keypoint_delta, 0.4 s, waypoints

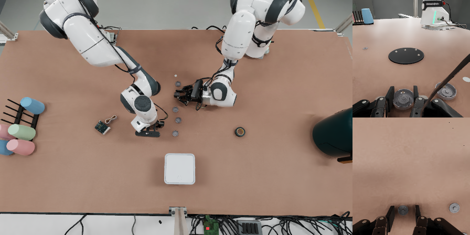R -144 1049 311, -1 100 0, -100 -1 6, 38. L -7 1047 529, -89 35 30, 32 0 95, 35. Camera 1061, -1 94 33, 100 1 0

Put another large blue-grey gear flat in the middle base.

R500501500508499500499500500 L500500499489500468511500534
